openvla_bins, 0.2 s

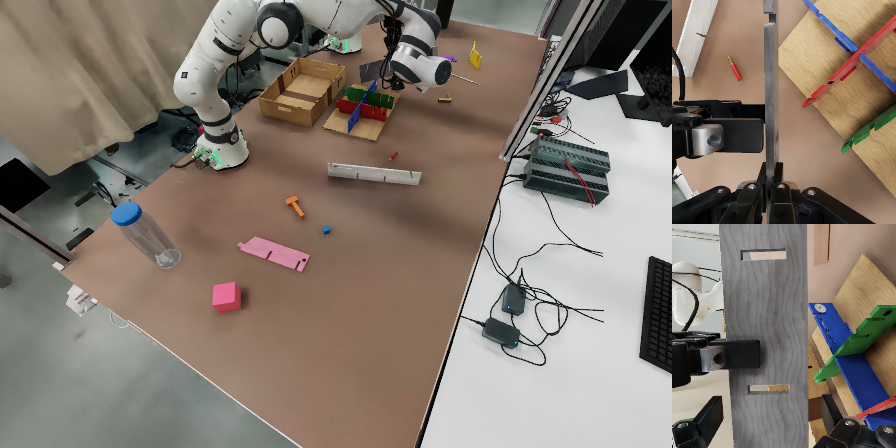R 200 -612 1194, -35 -46 82, 18 83 54, 84. L 236 -645 1195, 18 83 53, -35 -45 82, 7. Camera 858, -2 -59 -81

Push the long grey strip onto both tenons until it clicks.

128 128 128 128 128 128 241 128 128 129 128 128 128 0
